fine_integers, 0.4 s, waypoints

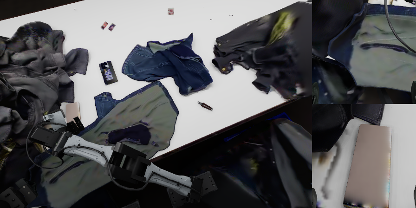R 457 272 81, 74 9 -66, 11 -99 -1, 97. L 189 378 250, 39 13 -91, 35 -94 1, 98. Camera 77 -30 826, 40 -15 -90, -35 -94 0
45672,27199,8136,-28131,-1532,-12694,9723,18854,37822,25005,-29653,-5349,-6362,9820

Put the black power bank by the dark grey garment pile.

46708,27135,3596,-28189,-1966,-12827,9820,18855,37822,25009,-29651,-5344,-6367,9820
